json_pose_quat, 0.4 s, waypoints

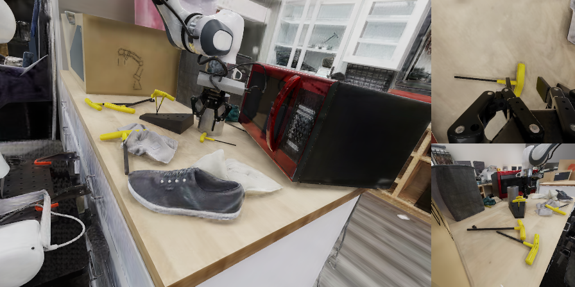R 587 -76 57, -3 4 -100, -81 58 5, 43. Camera 136 -652 294, 62 69 -37, 78 -59 19
{"arm": {"position": [0.587, -0.076, 0.057], "rotation": [0.007, 0.458, -0.889, -0.024], "gripper": 0.043}}

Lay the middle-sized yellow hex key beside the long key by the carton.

{"arm": {"position": [0.585, -0.076, 0.052], "rotation": [0.016, 0.454, -0.890, -0.021]}}
